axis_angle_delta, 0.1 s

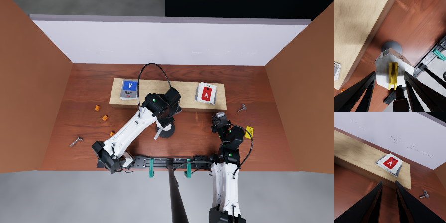R 260 -252 187, 93 14 -34, 25 -92 31, 27. L 222 38 232, 9 -11 -99, -83 -55 -2, 57. Camera 23 32 896, 34 -1 -94, 1 -100 1

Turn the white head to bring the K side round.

right position: -0.2 -2.6 1.6; rotation: 0.74 0.10 -0.66 11.0; gripper: 2.8
left position: 0.0 -0.1 0.2; rotation: 0.43 -0.22 -0.87 1.4; gripper: 5.6
